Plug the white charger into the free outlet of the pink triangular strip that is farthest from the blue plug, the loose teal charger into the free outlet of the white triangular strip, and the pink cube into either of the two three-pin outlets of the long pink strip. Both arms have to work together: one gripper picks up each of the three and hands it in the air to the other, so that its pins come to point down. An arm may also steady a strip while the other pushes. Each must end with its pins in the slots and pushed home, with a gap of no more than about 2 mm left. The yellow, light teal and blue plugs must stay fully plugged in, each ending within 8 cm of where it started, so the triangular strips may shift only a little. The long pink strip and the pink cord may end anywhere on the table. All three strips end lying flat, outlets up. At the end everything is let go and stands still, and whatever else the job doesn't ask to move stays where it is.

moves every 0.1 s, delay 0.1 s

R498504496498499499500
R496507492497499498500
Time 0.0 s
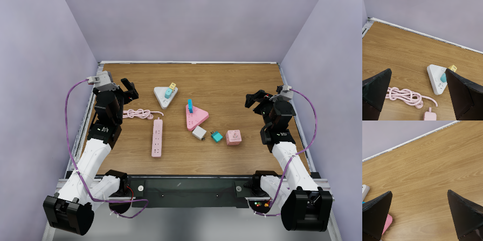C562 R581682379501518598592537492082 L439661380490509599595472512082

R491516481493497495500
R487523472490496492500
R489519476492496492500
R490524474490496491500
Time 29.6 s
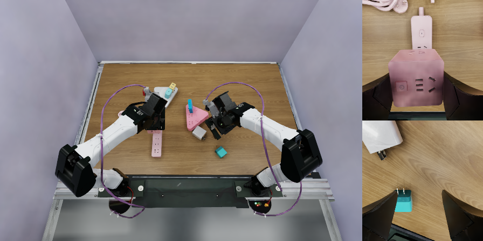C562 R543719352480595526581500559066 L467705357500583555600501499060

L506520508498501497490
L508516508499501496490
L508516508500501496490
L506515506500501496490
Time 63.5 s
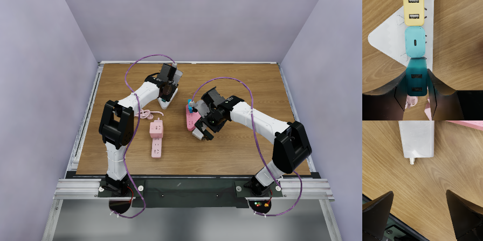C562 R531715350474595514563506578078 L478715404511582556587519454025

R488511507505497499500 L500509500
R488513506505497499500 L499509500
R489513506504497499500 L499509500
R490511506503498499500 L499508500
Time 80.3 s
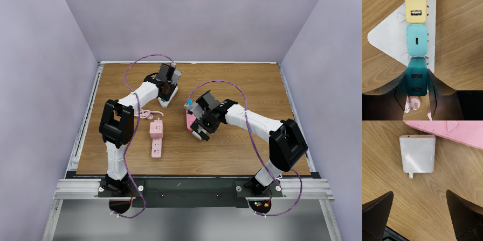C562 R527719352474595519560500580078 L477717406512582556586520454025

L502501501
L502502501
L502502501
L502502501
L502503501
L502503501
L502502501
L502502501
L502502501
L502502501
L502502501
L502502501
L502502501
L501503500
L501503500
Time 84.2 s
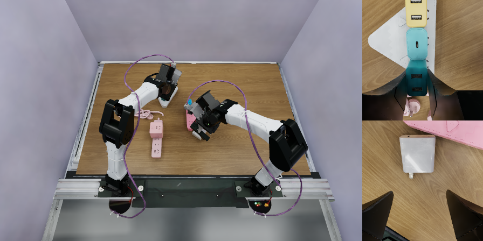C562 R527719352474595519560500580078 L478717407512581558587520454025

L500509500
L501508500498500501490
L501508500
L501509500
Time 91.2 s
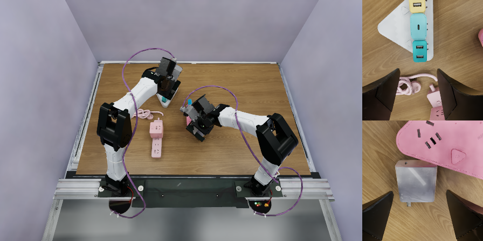C562 R522730357472593522559499581078 L478706402511583555586520453056

R504515494496502498500 L500475496504499499500
R504515494496502498500 L500475497504499499500
R504515494496502498500 L500476497504499499500
R504515494496502497500 L499476497504499499500
R504515494496502497500 L499476497504499499500
R504514494496501497500 L499476497504499499500
R504511494497501498500 L499477497504499499500
R504510495497501498500 L500477497504499499500
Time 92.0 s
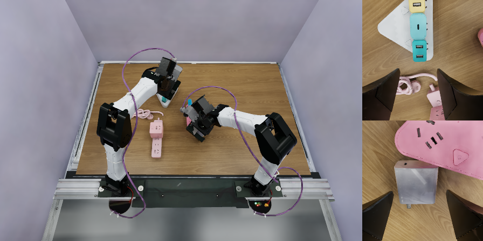C562 R522731356472594521559499581078 L478705402511583555586520453056

R504510495497501498500 L500478497503499499500
R503509495497501498500 L500483497
R504509495497501498500 L500486498
R504509495497501498500 L499488498
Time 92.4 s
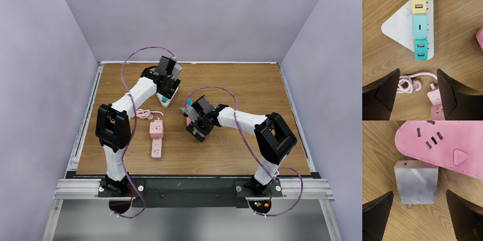C562 R522731356472594521559499581078 L478703401511582556586520453056

R504509495497501498500 L500488498
R504509495497501498500 L500488498
R504509495497501498500 L500488498
R504509495498501498500 L500488498
R503508496 L500488498
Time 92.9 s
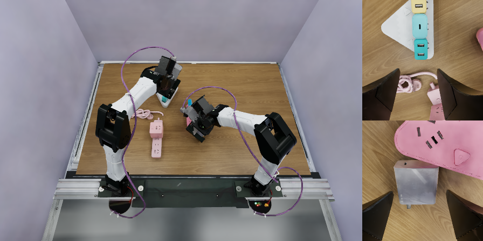C562 R523732356473594520559500580078 L478703401511582556586520453056

R502504498 L500488498
L500488498
L500488499
L500490499
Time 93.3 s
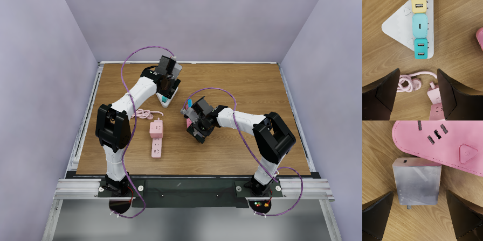C562 R523733355474595519560500580078 L478702401511582556586520454056

L499493499
L499498499
hold
hold
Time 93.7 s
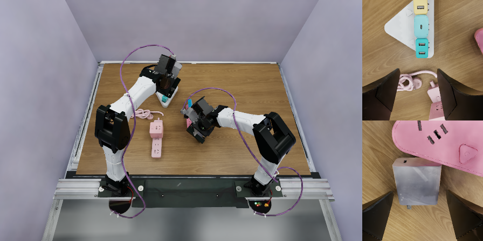C562 R523733355474595519560500580078 L478700401511581557587520454056

hold
R499500500500500500460
R500501499500500500460
R500501499500500500460
R500501500500500500460
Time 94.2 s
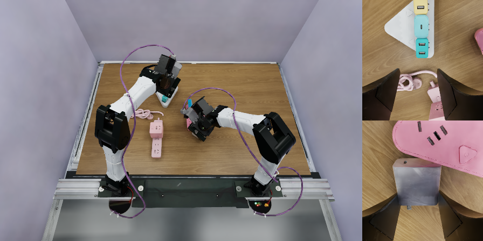C562 R523733355474595519560500580052 L478700401511581557587520454056

R500501500500500500460
R500501500499500500460
R500496500 L499500496500501498500
R500491500 L499500492501502496500
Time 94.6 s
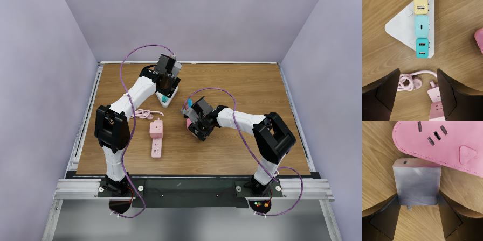C562 R523733355474595519560500580052 L478699401511581557587520454056

R500480500 L499500483502505492500
R500469500 L500500478503508488500
R498457499500498502490 L503498474505512483500
R495447500501496505490 L505495473507514479500
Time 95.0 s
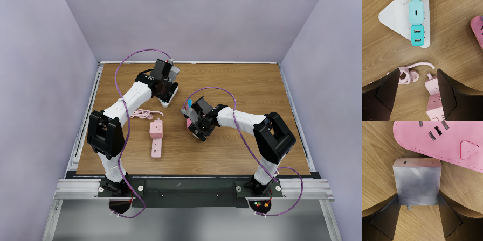C562 R524732354476595517560501580052 L476699393517581557586516452056

R491445497500491510490 L507495472508516477508
R488446493499487514490 L511494472508518476508
R485452490498482517490 L515494473509519475513
R484458487497479519490 L516495472509520475508
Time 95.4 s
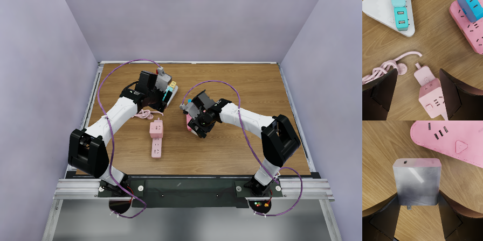C562 R521721353469594515556505583052 L474698381538573557583501444064

R483459487497477521490 L516495471509520476514
R481458488497476522490 L517493470509521476509
R478456488498475524490 L519491469509521476506
R477454488498474525490 L520492468509522475500
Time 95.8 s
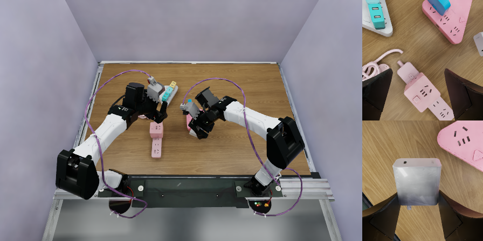C562 R518716350455589503539517590052 L475697369560559554573487433079

R478454486498474526490 L520492466508521475500
R478454485498474526490 L521492465508521475500
R479454484498474526490 L522490464508521475500
R479455483497474526490 L523489464508521475500
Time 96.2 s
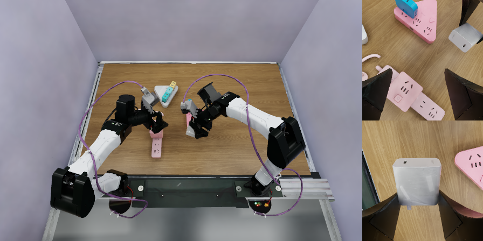C562 R513709347440579489517526595052 L478696358578541547558477422079

R481460484497477524490 L525488466507520476500
R484466485496480521490 L524489470507518478500
R488473486496483517490 L522489475506516481500
R491476489496487514490 L520490480506514484500
